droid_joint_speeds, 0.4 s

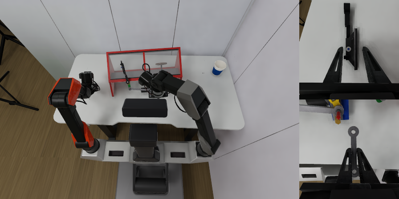R joints 52 121 -104 66 -14 47, 251 -58 119, 30 -3 -95, 8 -100 6, 11. L joints 2 110 -35 -30 21 2, 374 405 29, 66 41 -63, 29 -91 -29, 37. Camera -194 -37 892, 48 3 -87, 4 -100 -2

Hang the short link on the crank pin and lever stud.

[-0.16, -0.20, 0.29, -0.25, 0.28, -0.82, 1.00, 0.00, 0.00, 0.00, 0.00, 0.00, 0.00, 0.63]
